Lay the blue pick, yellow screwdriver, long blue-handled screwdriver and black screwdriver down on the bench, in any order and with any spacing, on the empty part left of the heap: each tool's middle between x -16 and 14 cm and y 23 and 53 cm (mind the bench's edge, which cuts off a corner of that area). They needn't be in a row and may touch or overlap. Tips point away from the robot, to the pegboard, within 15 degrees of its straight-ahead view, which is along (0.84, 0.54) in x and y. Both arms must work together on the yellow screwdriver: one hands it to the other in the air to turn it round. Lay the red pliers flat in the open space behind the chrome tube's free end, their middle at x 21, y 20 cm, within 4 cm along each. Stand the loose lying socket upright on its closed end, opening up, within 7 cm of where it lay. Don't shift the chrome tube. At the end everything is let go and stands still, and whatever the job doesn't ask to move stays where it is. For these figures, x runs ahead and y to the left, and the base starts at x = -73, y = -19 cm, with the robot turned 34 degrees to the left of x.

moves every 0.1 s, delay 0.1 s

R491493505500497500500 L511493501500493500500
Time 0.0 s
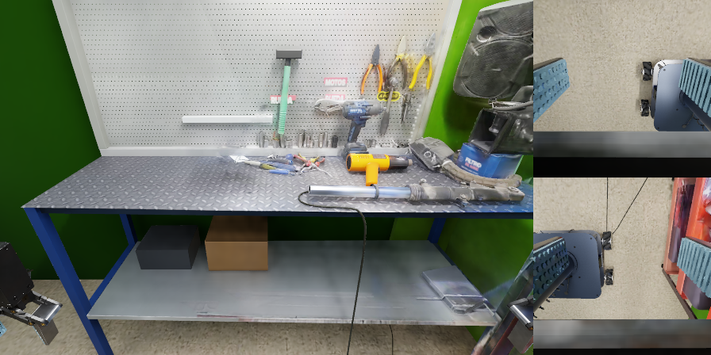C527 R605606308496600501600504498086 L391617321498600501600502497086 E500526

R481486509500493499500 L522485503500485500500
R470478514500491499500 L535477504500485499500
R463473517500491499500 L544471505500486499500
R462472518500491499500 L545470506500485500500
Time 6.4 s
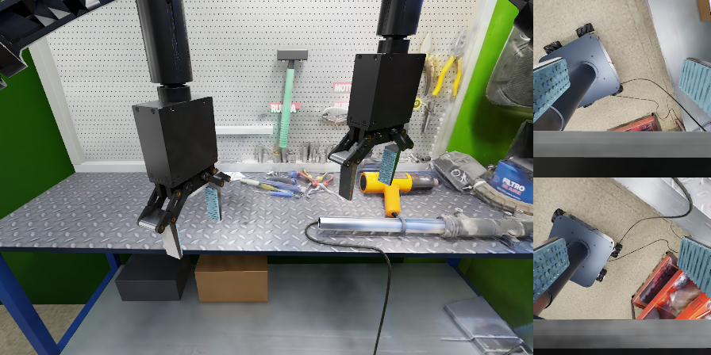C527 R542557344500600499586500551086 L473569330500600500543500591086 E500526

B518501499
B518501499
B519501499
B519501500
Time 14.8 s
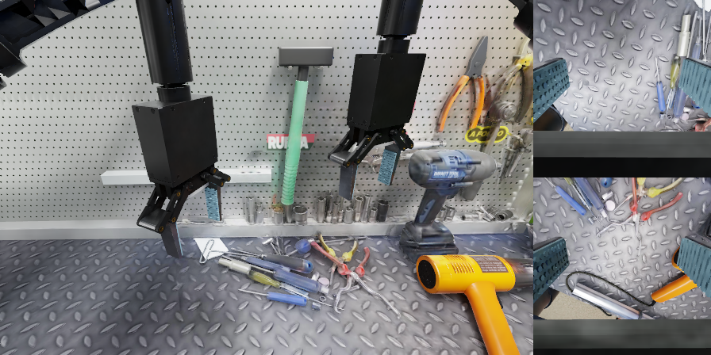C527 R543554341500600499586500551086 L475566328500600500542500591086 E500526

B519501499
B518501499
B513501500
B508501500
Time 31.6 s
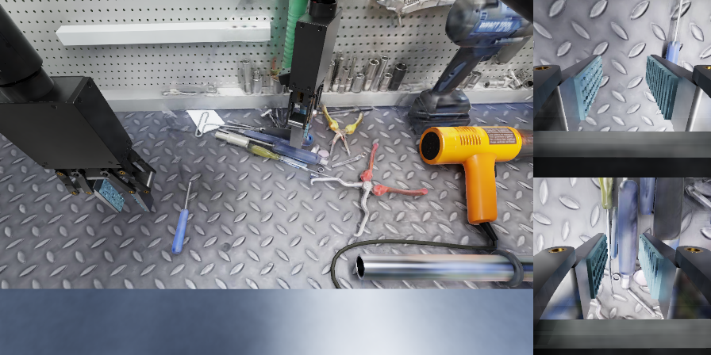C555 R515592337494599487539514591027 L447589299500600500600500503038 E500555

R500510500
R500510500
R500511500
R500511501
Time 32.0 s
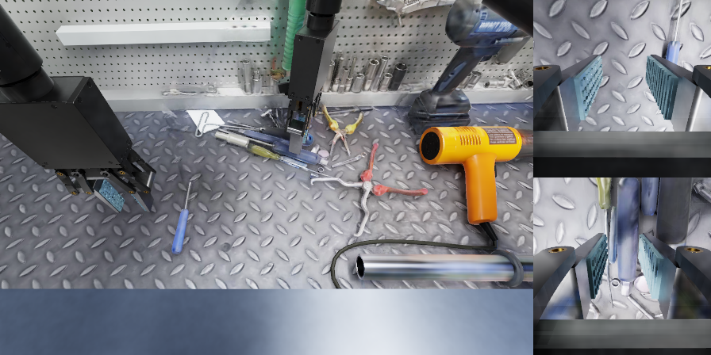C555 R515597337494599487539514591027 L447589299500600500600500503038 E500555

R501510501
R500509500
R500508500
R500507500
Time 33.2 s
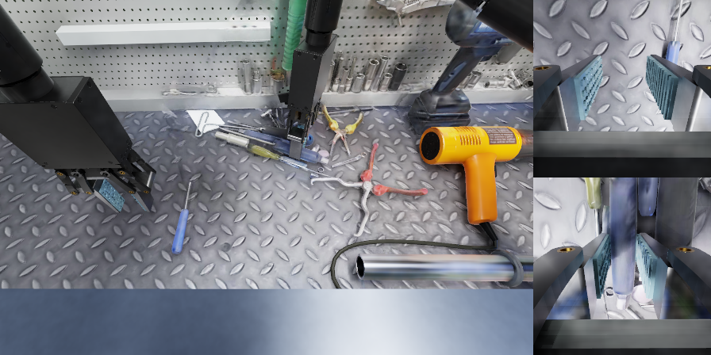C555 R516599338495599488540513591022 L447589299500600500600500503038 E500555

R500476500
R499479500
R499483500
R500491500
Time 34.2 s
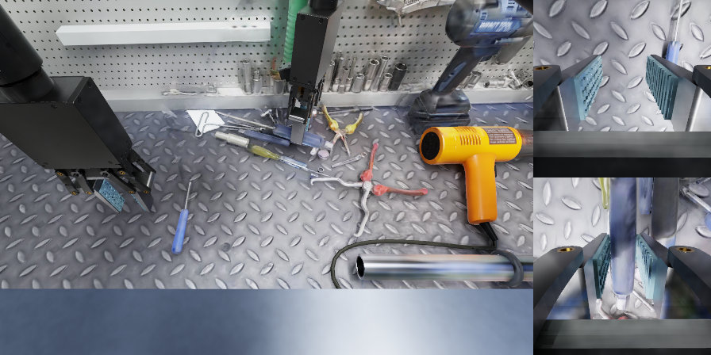C555 R515589338495599488540513591022 L447589299500600500600500503038 E500555

R494499496501504500490
R492498494501506500490
R490498493501508500490
R487498491502509500490
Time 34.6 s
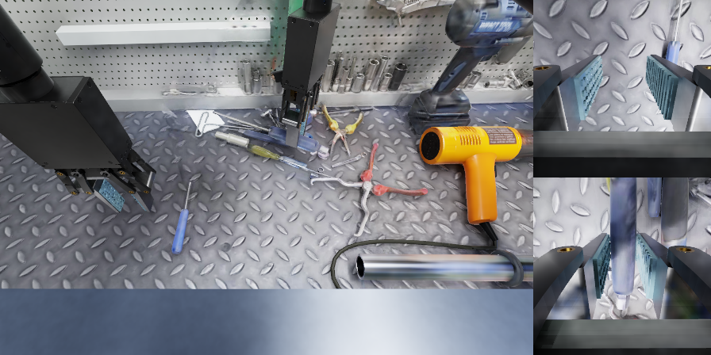C555 R512589335494599489548512587022 L447589299500600500600500503038 E500555

R485498488502510500490
R484498485502511500490
R483498484502513501490
R483499482502513501490
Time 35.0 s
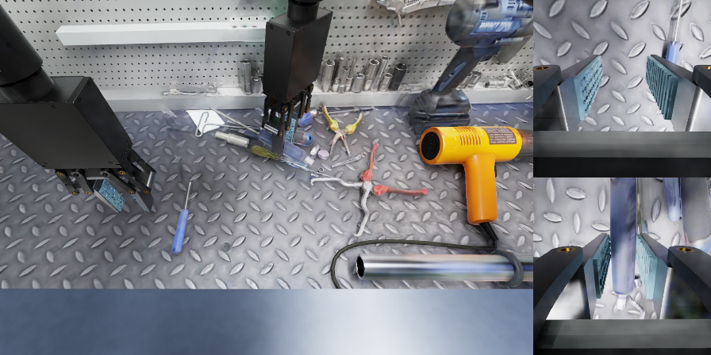C555 R505588329492599493564510576022 L447589299500600500600500503038 E500555

R483500479502514501490
R483500477501515501490
R485501476500515501490
R486502474500515501490
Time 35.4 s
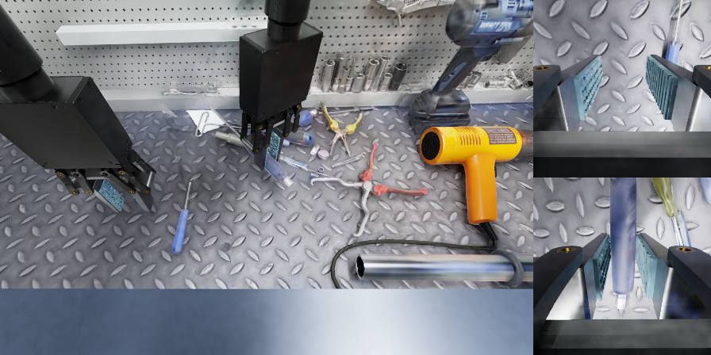C555 R498589319490599497580510559022 L447589299500600500600500503038 E500555

R487503472500515501490
R488504472500515501490
R489505471500515501490
R492506471499514501490
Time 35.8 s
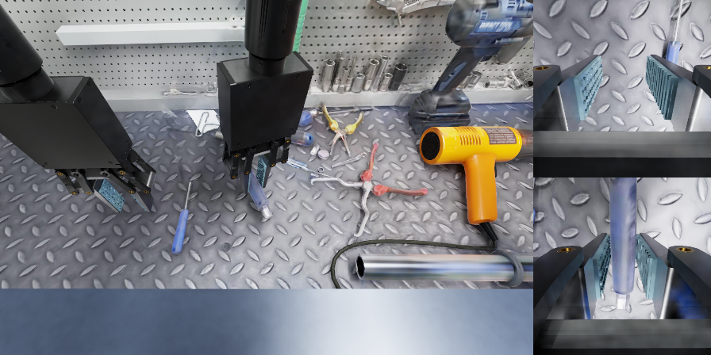C555 R493590306488599500592511538022 L447589299500600500600500503038 E500555

R494506472498514501490
R495507473499513501490
R496507475499512501490
R498507477498511500490
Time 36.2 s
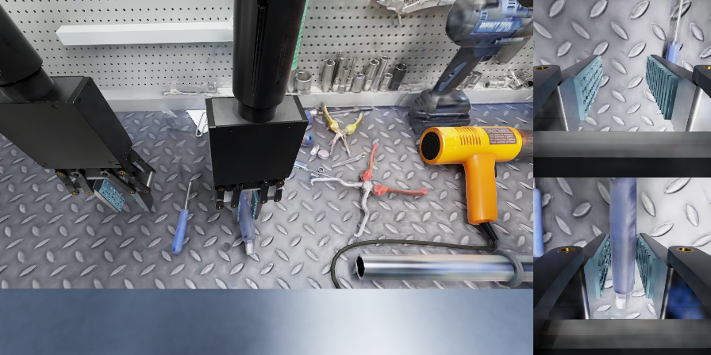C555 R491593295486599500598513517022 L447589299500600500600500503038 E500555

R499506480498510500490
R499505483499508500490
R499504486499506500490
R500504490499505500490
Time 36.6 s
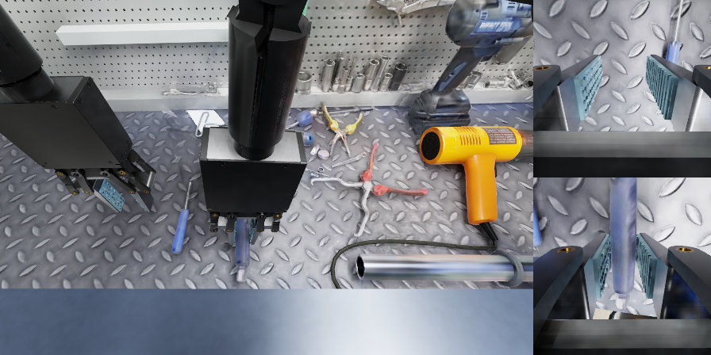C555 R490596287487599499599513504022 L447589299500600500600500503038 E500555

R500502495
hold
hold
hold
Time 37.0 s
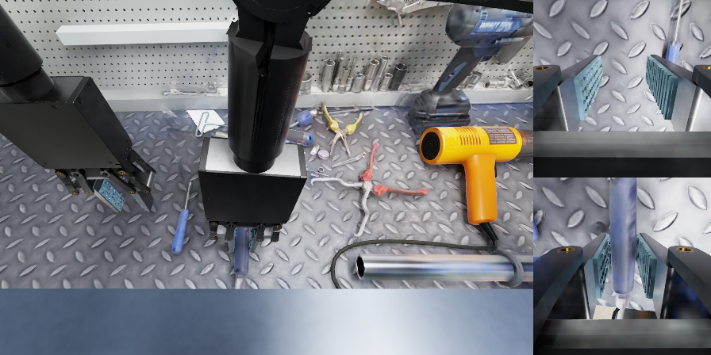C555 R490596286487599499599513502022 L447589299500600500600500503038 E500555

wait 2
R500504500
R500508500
R500509500
R500509500
R500507500
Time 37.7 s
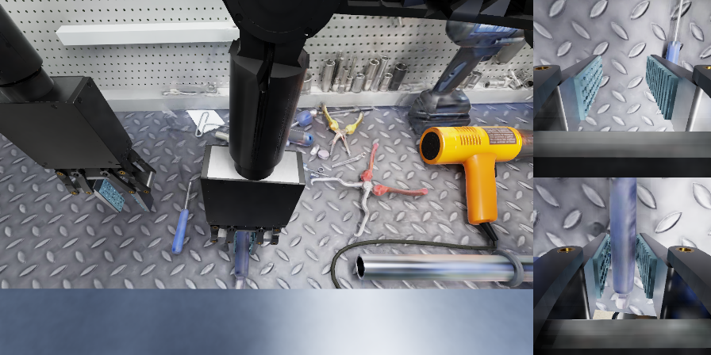C555 R490600285486599499599514502022 L447589299500600500600500503038 E500555

R500506500
R500503500500500500516
R500501500500500500516
R500500500500500500516
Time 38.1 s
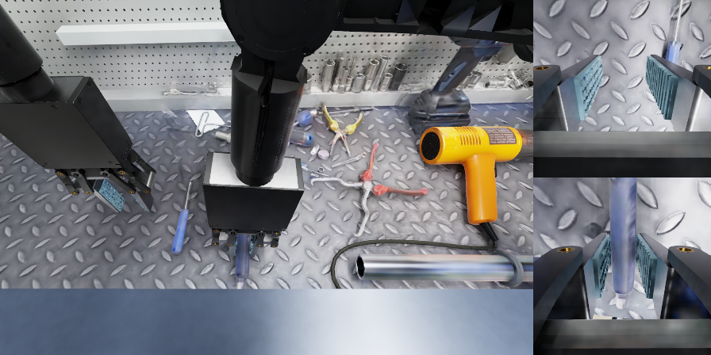C555 R490601285486599499599514502031 L447589299500600500600500503038 E500555

R500500500500500500507
hold
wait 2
R500489500
R500479500
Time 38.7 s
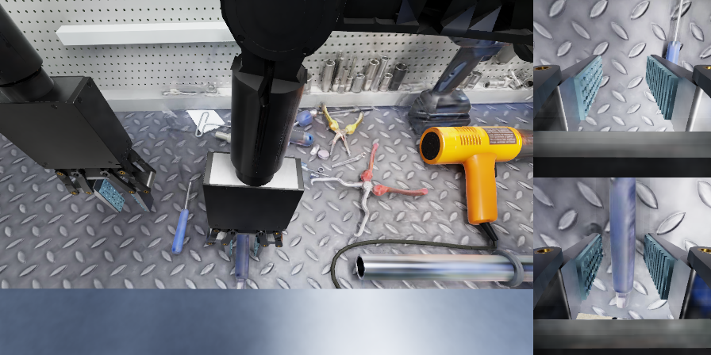C555 R490600285486599499599514502036 L447589299500600500600500503038 E500555

R500477501
R500478500
R500488500
R500497500
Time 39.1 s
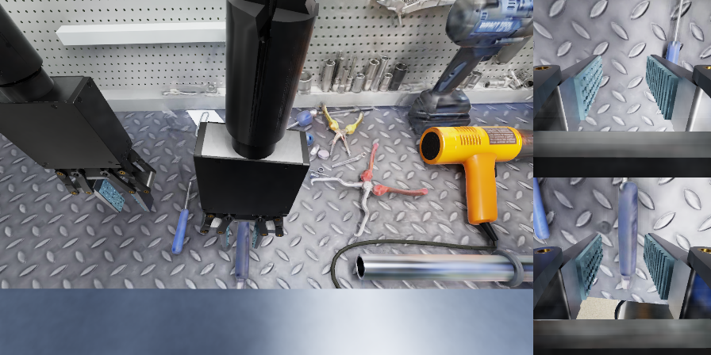C555 R490591286486599500599514501036 L447589299500600500600500502038 E500555

hold
hold
R500499501
R500499504501498500500
R500498509502495500500
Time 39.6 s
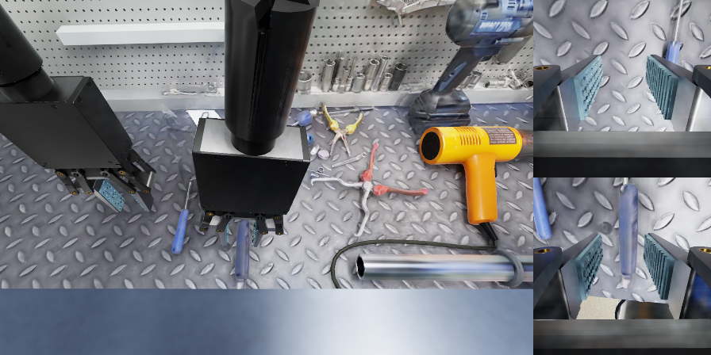C555 R490591286486599500599514503036 L447589299500600500600500503038 E500555

R500496514502493500500
R500496518502492500500
R500496521502491500500
R500495524503489500500
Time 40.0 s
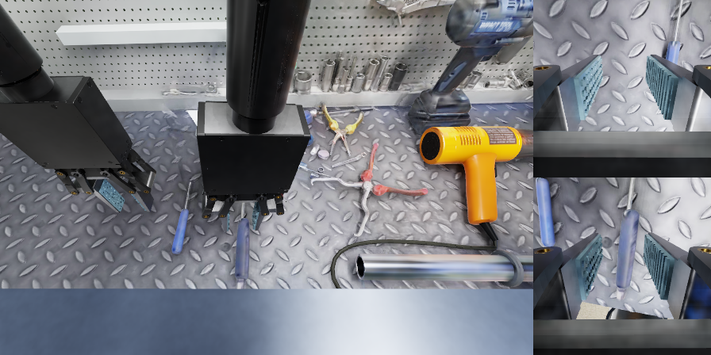C555 R490589294486599501598514516036 L447589299500600500600500502038 E500555

R502495527503487500500
R504496529503487499500
R505496531503486499500
R506496532503485499500
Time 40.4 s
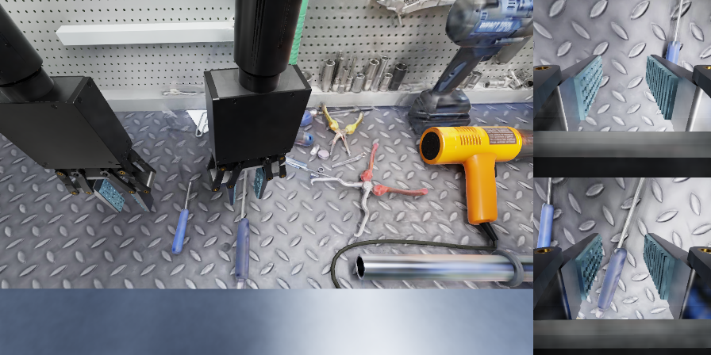C555 R491587306486599503592512538036 L447589299500600500600500503038 E500555

R509497533503485498500
R510499533503485497500
R512500533502485497500
R514501531502484497500
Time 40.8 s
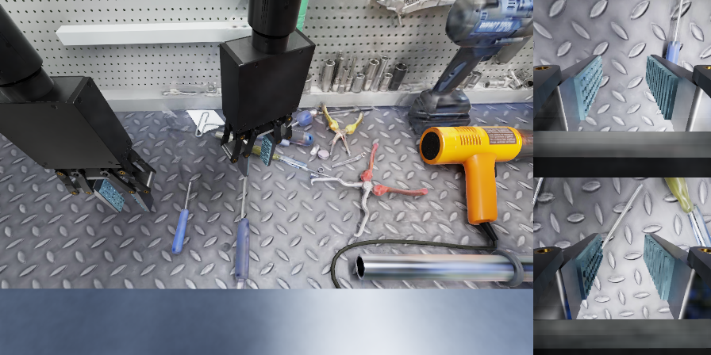C555 R496586321489599505580506560036 L447589299500600500600500503038 E500555

R516501531502484497500
R517503529501485497500
R518503528500486497500
R519504525500486497500
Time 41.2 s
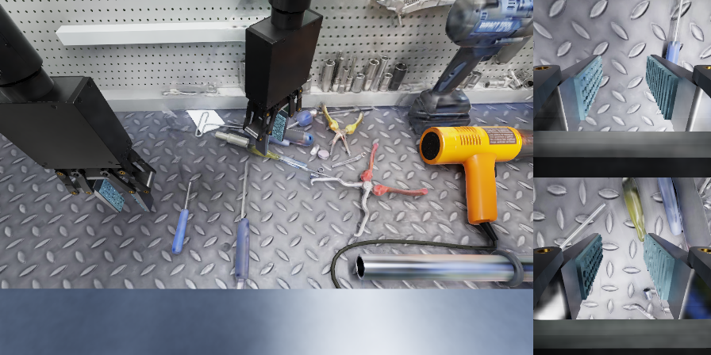C555 R503587333492600504562501578036 L447589299500600500600500503038 E500555

R519505522500486497500
R519506520499487497500
R518506518499489497500
R516506515499490497500
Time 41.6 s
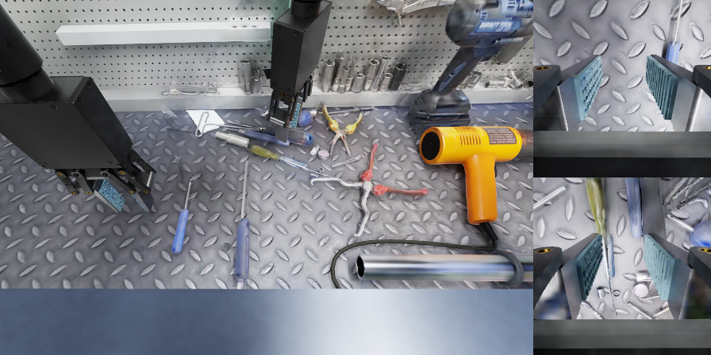C555 R511590342496600503545499589036 L447589299500600500600500503038 E500555

R515505512499491498500
R513504509499493498500
R511504508499494498500
R508503505499496499500
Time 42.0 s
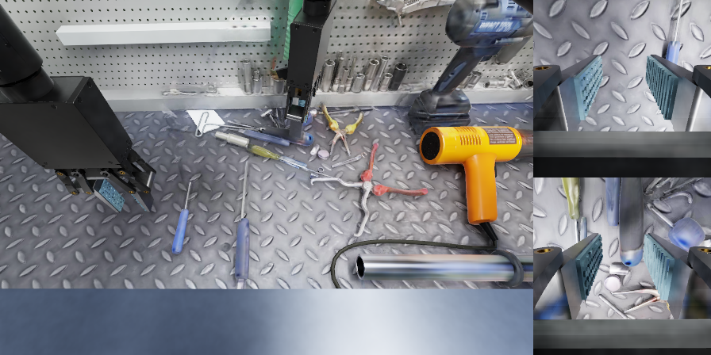C555 R517592347499600501533499594036 L447589299500600500600500502038 E500555

R504502503
R501500501
R501500500
hold
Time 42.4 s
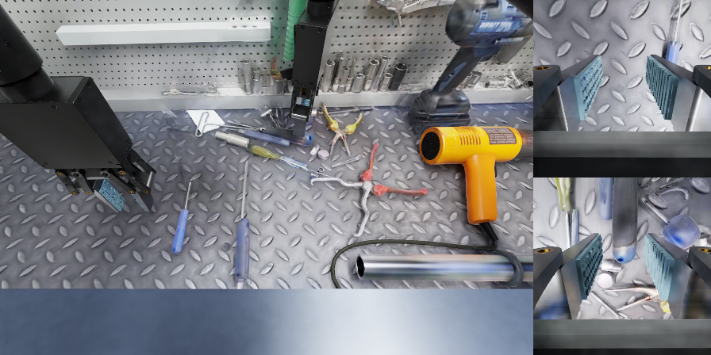C555 R518592347500600500532500595036 L447589299500600500600500503038 E500555

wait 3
R500504501500499500500
R500509502
R500511502
R500510501
R500510500
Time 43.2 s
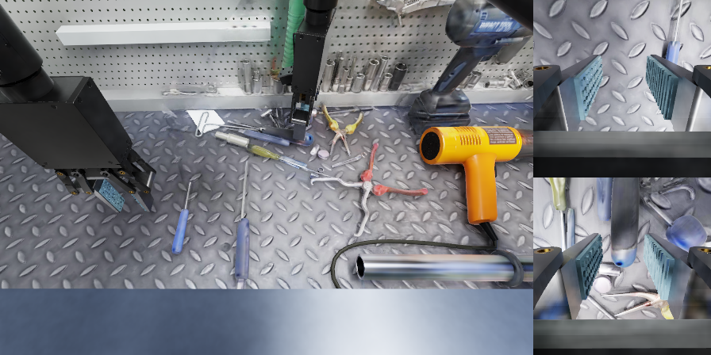C555 R518596348500600500531500595036 L447589299500600500600500503038 E500555

R501511501
R501510501
R500509500
R500508500
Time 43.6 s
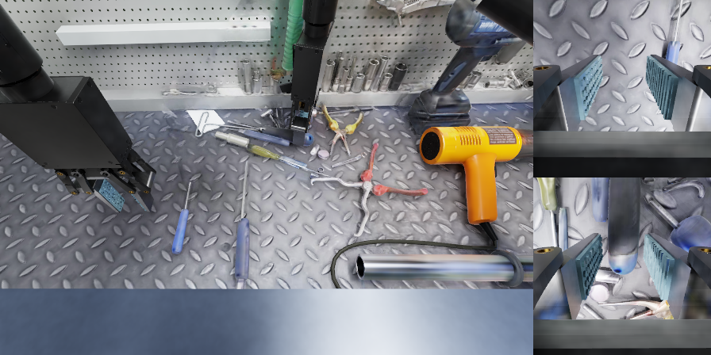C555 R518600348500600500531500595036 L447589299500600500600500503038 E500555

R500507500
R500504500500500500463
R500501500499500500463
R500500500500500500472
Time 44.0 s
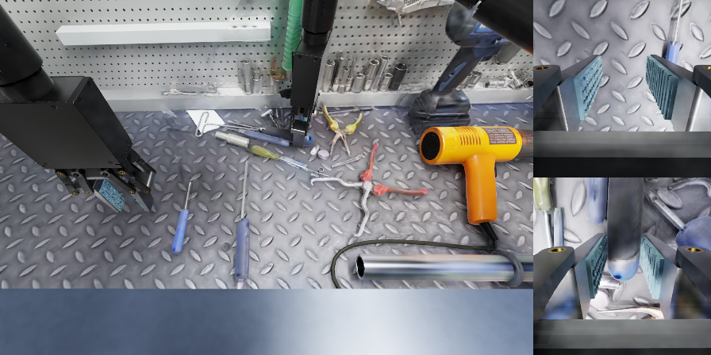C555 R518602348500600500531500595028 L447589299500600500600500503038 E500555

R500500500500500500472
R501500500500500500472
R500492500
R500484501
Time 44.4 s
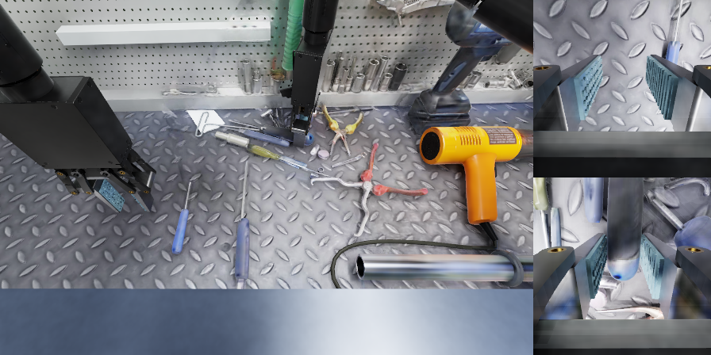C555 R518601348500600500532500595028 L447589299500600500600500503038 E500555

R500480500
R500477499
R500479500
R499482500
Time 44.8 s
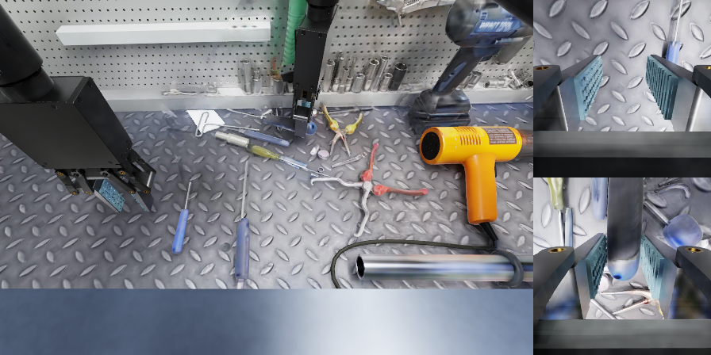C555 R519592348500600500532500595028 L447589299500600500600500503038 E500555

R499491499
hold
hold
hold
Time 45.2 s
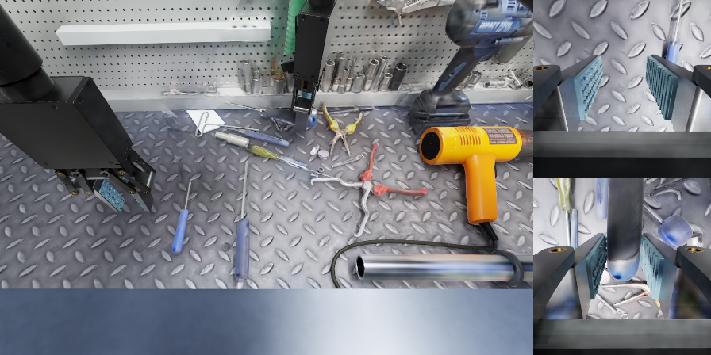C555 R518590348500600500532500595028 L447589299500600500600500503038 E500555

hold
R498499498500502500490
R495499496500504500490
R493499493501505500490
R491498491501506501490
R490497489501507501490
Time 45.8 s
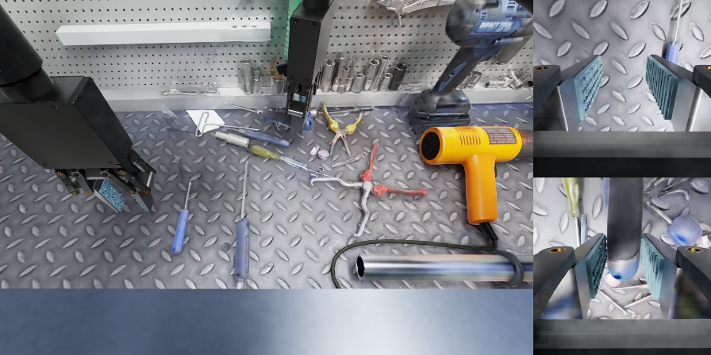C555 R515590345500600500538500592028 L447589299500600500600500503038 E500555

R489497486501509501490
R488497484501510501490
R487498482501511501490
R487498480500512501490
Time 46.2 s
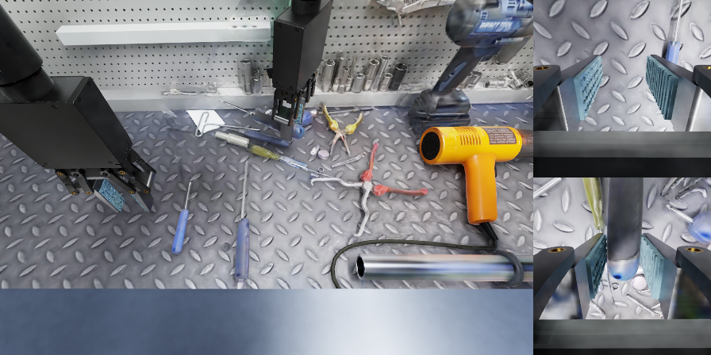C555 R510588338498600502553499585028 L447589299500600500600500503038 E500555

R487499478500513502490
R488499476501514502490
R490500474500514501490
R490501472499514501490
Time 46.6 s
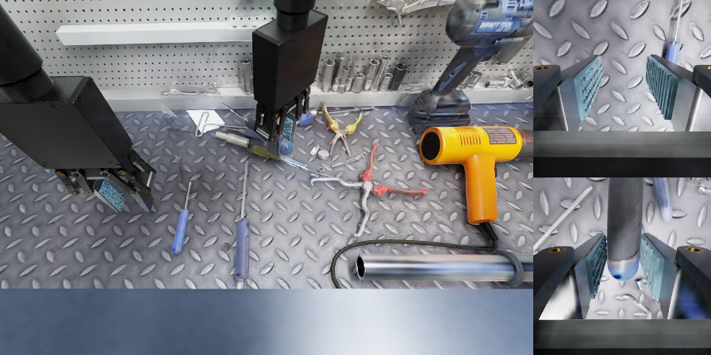C555 R505588327497600503571500570028 L447589299500600500600500503038 E500555

R491502471500514501490
R493503470500515501490
R494504469499515500490
R496504470499515500490
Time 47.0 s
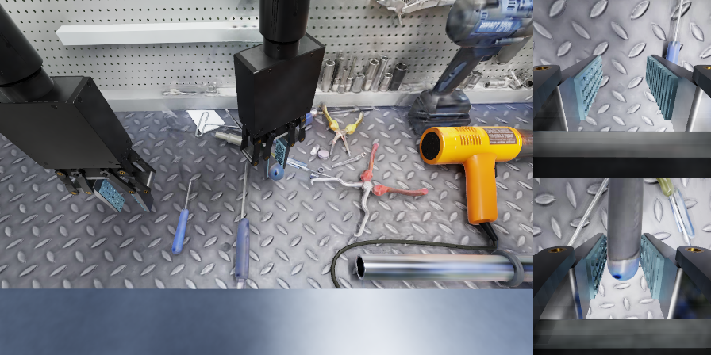C555 R501589314496600503586502551028 L447589299500600500600500502038 E500555

R498505469499514500490
R500506470499514500490
R501507470499514500490
R502506472499513499490
